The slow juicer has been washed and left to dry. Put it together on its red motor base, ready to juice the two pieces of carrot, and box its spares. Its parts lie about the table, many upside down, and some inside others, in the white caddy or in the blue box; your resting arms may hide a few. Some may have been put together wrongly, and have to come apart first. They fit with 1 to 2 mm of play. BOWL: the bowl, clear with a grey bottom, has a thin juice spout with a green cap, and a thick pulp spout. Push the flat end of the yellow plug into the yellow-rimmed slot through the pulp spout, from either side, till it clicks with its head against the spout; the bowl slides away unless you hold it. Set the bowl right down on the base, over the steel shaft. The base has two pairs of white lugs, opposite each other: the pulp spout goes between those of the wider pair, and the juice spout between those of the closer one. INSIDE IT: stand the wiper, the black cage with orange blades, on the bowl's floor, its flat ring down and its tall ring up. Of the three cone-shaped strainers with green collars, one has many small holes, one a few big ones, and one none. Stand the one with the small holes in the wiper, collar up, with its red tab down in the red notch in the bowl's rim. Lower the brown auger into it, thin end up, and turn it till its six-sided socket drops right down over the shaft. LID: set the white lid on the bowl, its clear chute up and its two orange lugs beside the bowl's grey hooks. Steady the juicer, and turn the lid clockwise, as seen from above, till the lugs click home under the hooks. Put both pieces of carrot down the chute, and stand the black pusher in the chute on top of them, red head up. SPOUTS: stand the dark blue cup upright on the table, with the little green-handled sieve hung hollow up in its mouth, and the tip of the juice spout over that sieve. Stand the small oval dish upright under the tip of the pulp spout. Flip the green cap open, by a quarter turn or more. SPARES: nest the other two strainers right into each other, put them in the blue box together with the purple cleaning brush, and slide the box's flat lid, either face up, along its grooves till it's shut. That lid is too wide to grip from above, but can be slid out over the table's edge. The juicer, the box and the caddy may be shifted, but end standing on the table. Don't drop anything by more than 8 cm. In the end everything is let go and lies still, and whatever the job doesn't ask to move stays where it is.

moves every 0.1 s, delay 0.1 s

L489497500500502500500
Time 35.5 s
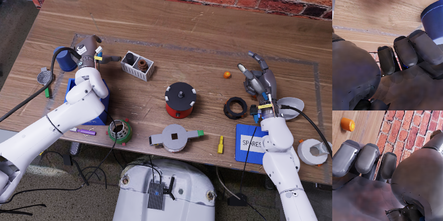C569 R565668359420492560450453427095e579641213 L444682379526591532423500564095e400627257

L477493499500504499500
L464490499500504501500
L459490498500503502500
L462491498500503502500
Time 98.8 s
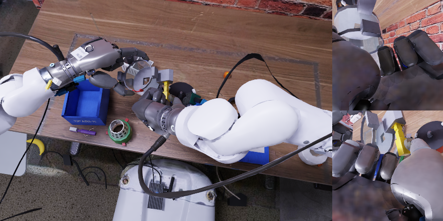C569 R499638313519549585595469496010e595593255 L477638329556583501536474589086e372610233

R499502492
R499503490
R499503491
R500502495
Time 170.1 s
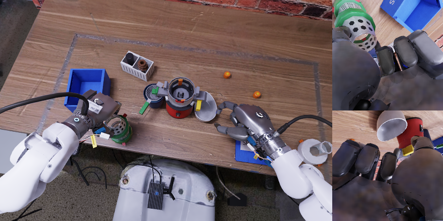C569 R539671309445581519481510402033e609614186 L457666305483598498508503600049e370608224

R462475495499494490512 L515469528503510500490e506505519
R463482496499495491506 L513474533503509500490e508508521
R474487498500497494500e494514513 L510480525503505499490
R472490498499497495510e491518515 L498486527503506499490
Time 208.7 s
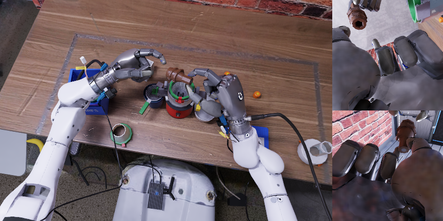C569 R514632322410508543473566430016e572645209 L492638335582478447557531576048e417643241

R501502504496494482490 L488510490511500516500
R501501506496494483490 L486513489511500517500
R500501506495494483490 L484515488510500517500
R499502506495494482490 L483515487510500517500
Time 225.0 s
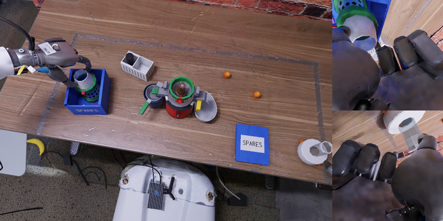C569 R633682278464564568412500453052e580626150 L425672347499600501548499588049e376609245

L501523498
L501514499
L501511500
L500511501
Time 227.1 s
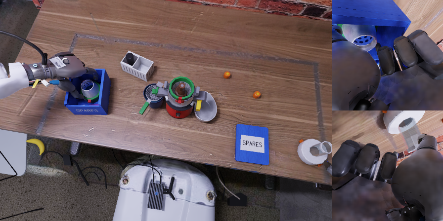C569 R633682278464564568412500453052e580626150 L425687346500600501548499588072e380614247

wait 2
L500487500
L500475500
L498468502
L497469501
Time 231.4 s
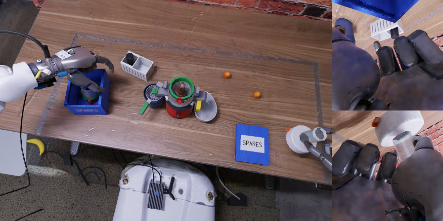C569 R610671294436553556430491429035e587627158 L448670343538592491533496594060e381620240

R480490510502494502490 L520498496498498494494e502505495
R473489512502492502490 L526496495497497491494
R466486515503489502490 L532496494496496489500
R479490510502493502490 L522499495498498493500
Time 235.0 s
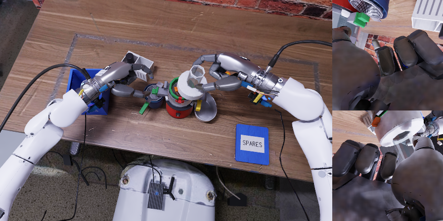C569 R520643330420558484520500402035e590631221 L484669338576564488515500599045e395636231

R488497506501495497490
R490497505501496498490
R495498503
R496501503500498499490
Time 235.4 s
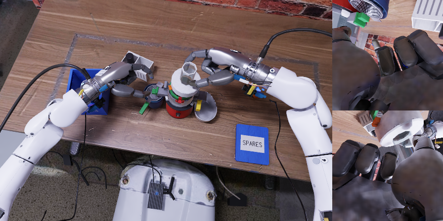C569 R516643332423561480526501403035e589630228 L484669338576564488515500599045e395636231

R495503503500497498490
R494503503501496497490
R494503503501495497490
R496502503500497498490
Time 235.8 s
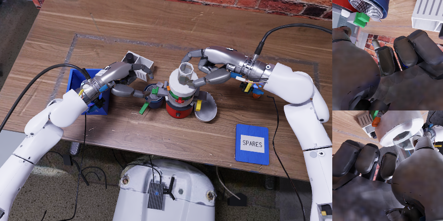C569 R514644333426563477530500405035e587629231 L484669338576564488515500599045e395636231

R498500502
hold
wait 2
R500504500
R500509500
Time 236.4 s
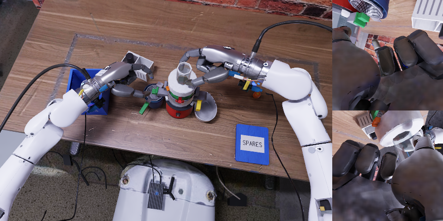C569 R513645334427564475532500405035e587628234 L484669338576564488515500599045e395636231

R500511500
R500510500
R500508500
R500507500
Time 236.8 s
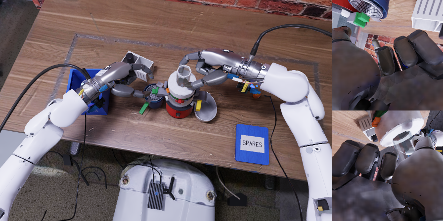C569 R513649334428564475532500405035e586628234 L484669338576564488515500599045e395636231

R500504501
R500502502
R499500502
R498499501
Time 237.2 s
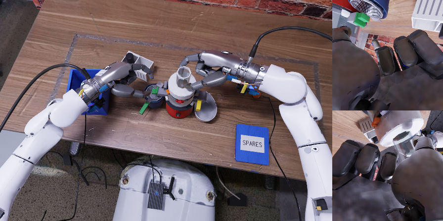C569 R513650334428564475532499405035e586628234 L484669338576564488515500599045e395636231

R498499499
R499500498
R501501498
R503500499
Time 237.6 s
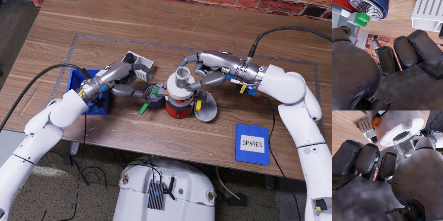C569 R513650333428564475532500405035e586629234 L484669338576564488515500599045e395636231

R503499500
R503499501
R502500502
R502499503
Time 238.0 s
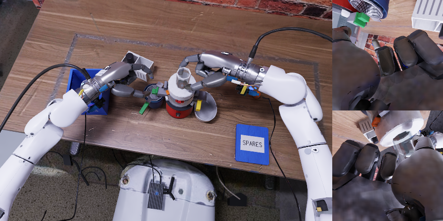C569 R513651333428564475532500405035e586629234 L484669338576564488515500599045e395636231

R499502501
R498505500
R499506500
R500506500
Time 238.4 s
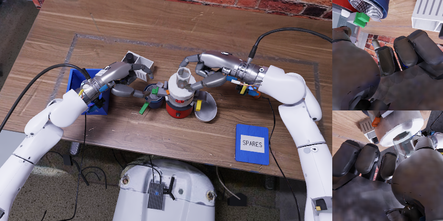C569 R513652334428564475532500405035e585629234 L484669338576564488515500599045e395636231

R500503500
R500502500
R500502500
R500502500
R500502500
R500502500
R500502500
R500502499
R500502499
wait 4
L507507498
L513512497
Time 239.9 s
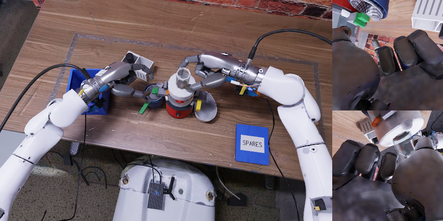C569 R513652334427564476532500405035e585629234 L485669338576564489515500599045e396637231

L512511496
L510508498
L509508499
L510508498
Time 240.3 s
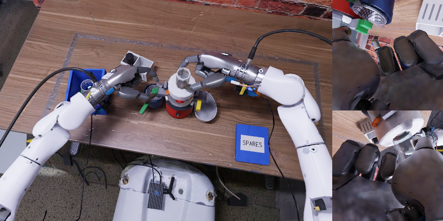C569 R513652334427564476532500405035e585629234 L489673337576564489515500599045e398638231

L508507498
L506506499
L506506499
L506506498
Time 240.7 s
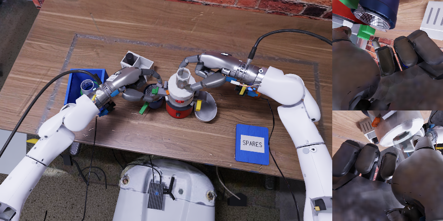C569 R513652334427564476532500405035e585629234 L492675337576564489515500599045e400639232

L506506498
L504504499
L502502499500500500460
L501501500500500500460
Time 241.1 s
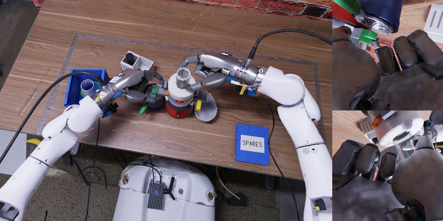C569 R513652334427564476532500405035e585629234 L493677336576564489515500599032e401640232

L500501499499500500484
L500501499499500500484
L500501499500500500484
hold
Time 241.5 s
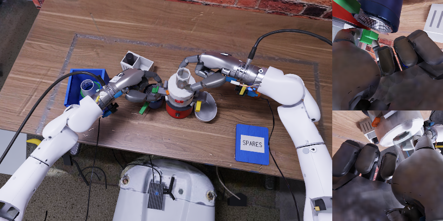C569 R513652334427564476532500405035e585629233 L494677337576564489515500599019e401640232

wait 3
R500501500499504499490
R500501500499509499490
R501501498500512500490
R501501498500513500490
R501501498500513500490
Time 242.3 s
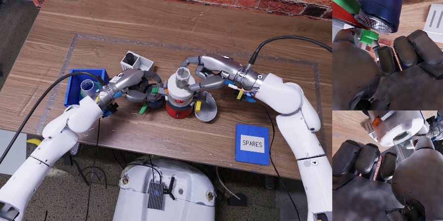C569 R513652334425564485520500402035e587632225 L493677337576564489515500599019e401640232

R501501498500513500490
R501501498499513500490
R501501498499513500490
R501501499500514501490
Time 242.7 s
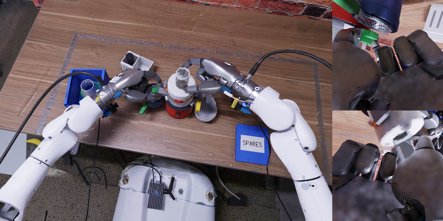C569 R513652333424565499501500400035e587636214 L493677337576564489515500599019e401640232

R501501499500514501490
R501502499499514501490
R500502499499513501490
R500501499499512501490
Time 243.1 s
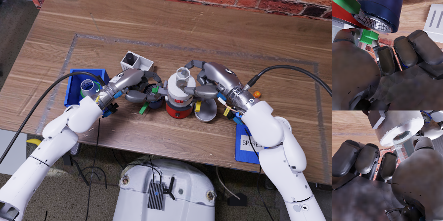C569 R512652333425565513482500402035e584640205 L493677337576564489515500599019e401640232

R501502500499512501490
R503502501499508501490
R504502502499503500490
R504502502
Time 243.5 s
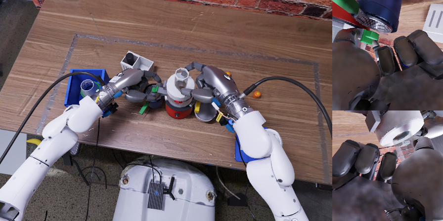C569 R512652332426564522472500404035e580643200 L493677337576564489514500599019e401640232

R504502502
R504502502
R504502502
R504502502
R504502502
R504502502
R504502502
R504502502
R504502502
R504502502
R504502502499502500527 L501501499500501500529
R504502502499502500527 L501501499500501500529
R503502503500501501520 L501500499500500500520
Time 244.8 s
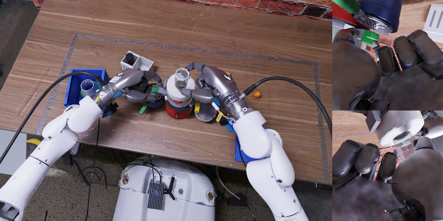C569 R513653332427565522470499405044e580643200 L494677336576564488516500599030e401640232

R498493502 L497497505
R500493502 L497497505
R500494502 L498498504
R499496501 L499498503
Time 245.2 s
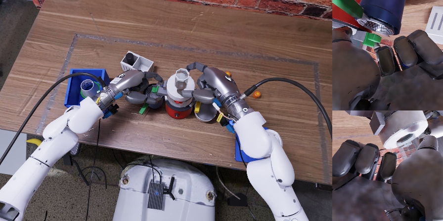C569 R513654333427565522470499405056e580643200 L494677336576564488515500599041e401640232

R499498501 L500498502
hold
R509491503 L491491502
R518484506 L481483503
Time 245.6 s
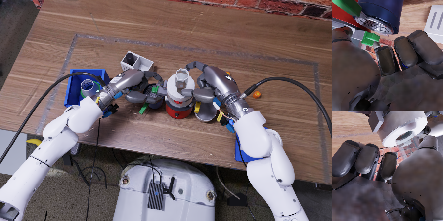C569 R513652333426564522470499404056e580643201 L493676336576564488515500599041e400639232

R525479509 L475481504
R525478509 L475483503
R516486506 L485491501
R506495503 L494498499
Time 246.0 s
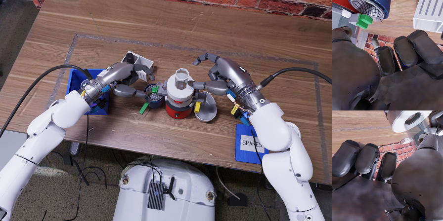C569 R521645336426564522470499405056e583641202 L485669338576564489515500599041e396637231

L500501497
L500501498
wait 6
R508507505498502497500
R517513510496503494500
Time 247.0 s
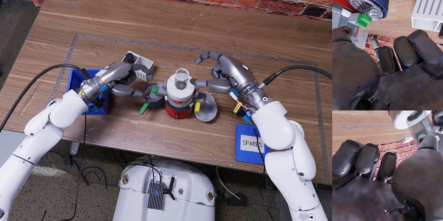C569 R522645336427565522470499405056e584640203 L484669338576564489515500599041e395637231

R524517514496503493500
R526519516497503494500
R526520516497503494500
R526521515497503494496
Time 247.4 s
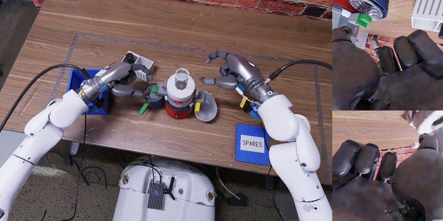C569 R531653342434572521466497406056e586638207 L484669338576564489515500599041e395637231

R526520516497503494500
R526521516497502494500
R516512510499501496500
R516512511499501496500
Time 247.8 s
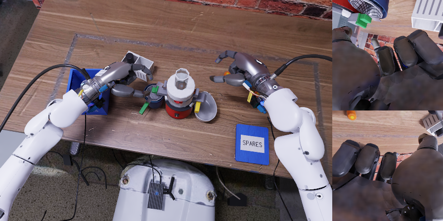C569 R541661347440578520463496407055e588636212 L484669338576564489515500599041e395637231

R520517514498502494500
R527521516497503493500
R516512510498501496500
R516513510499501496494
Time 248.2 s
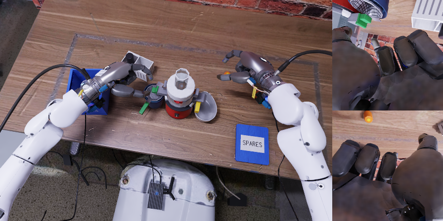C569 R549667352447582519460496408055e589634216 L484669338576564489515500599041e395637231

R520518513499501494494
R526523516497502492500
R516513511498502495500
R513513510499501495500
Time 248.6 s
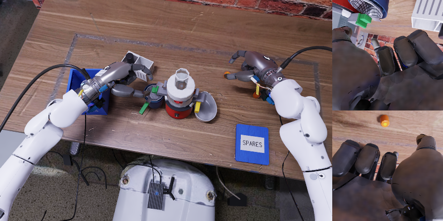C569 R557674357454587518458497409049e590632220 L484669338576564489515500599041e395637231

R514518511499501494500
R515518511498502494500
R511514510498501495500
R507508508499501497500
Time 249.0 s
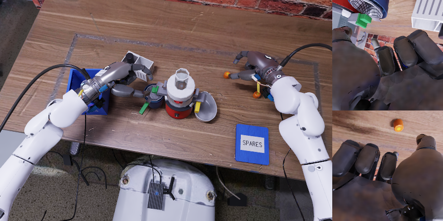C569 R563681361462591516457498410049e589631225 L484669338576564489515500599041e395637231

R504508506500501497500
R501509504500501497500
R500509503499501497500
R501507503
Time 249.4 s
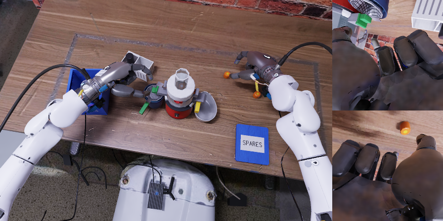C569 R564684362466593516455499411049e588631227 L484669338576564489515500599041e395637231

R501506504500500498500
R501507504
R500506503500500498500
R500504502
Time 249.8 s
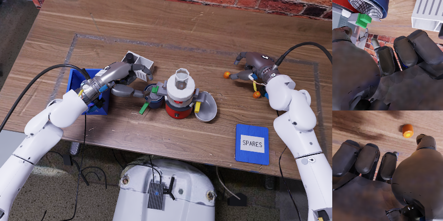C569 R565687363468594515455499411049e587630229 L484669338576564489515500599042e395637231

R500502502
hold
hold
hold
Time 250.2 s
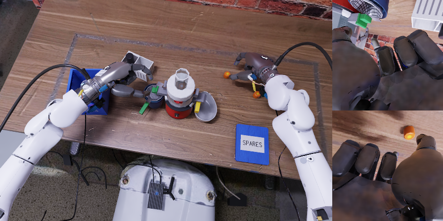C569 R565688364469594515455500411049e587631229 L484669338576564489515500599042e395637231

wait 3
R497509502
R495517503
R495516501
R497512501
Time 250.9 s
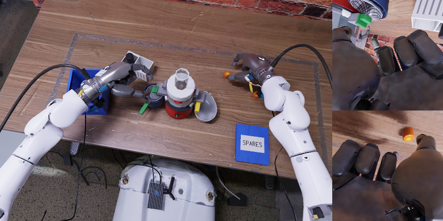C569 R563693365469594515455500411049e585631231 L484669338576564489515500599042e395637231

R497510502
R497511501
R497510501
R498508501
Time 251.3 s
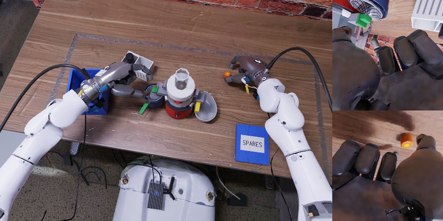C569 R562696365469594516455500411049e583632232 L484669338576564489515500599042e395636231

R498507501
R498507501
R498507501
R498505501
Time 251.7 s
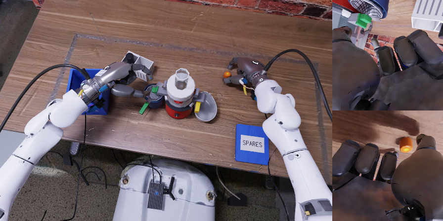C569 R561699366469594516455500411049e582632233 L484669338576564489515500599042e395636231

R500502500499501499460
R500500500500501499460
R499499500500500500483
R499501499500500501484
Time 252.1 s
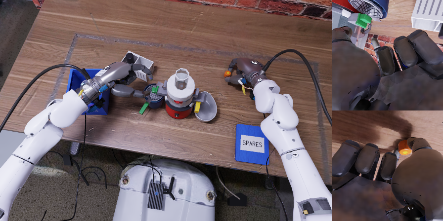C569 R561700366470594516454500411019e581632233 L484669338576564489515500599042e395636231

R500501499500500500484
R501501499500500500484
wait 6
R499486500500498500490 L500500499496497499500
R498472499500496500490 L499501497493494498500
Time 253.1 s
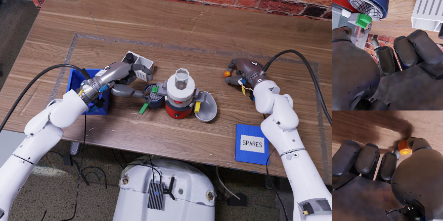C569 R561699366470594515455500411019e582632233 L484669338576564489514501599042e395637230

R493463497501494500490 L499501495491493497500
R487464494501493500490 L499502493491493497500
R484466491500492500490 L498502493491492497500
R489477494500494500490 L499501495494495498500
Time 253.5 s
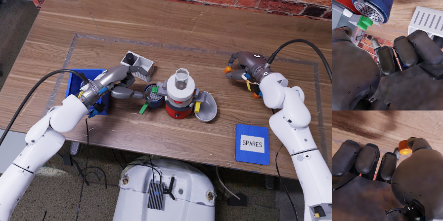C569 R558687363468594512463500407019e586630231 L483670337579560489504513599042e395638225

R489477494501495500490 L499501494494495498509
R485474490500494500490 L498501495492493497509
R482468490500492500490 L498502492491493497500
R488478494501495500490 L499502494494495498500
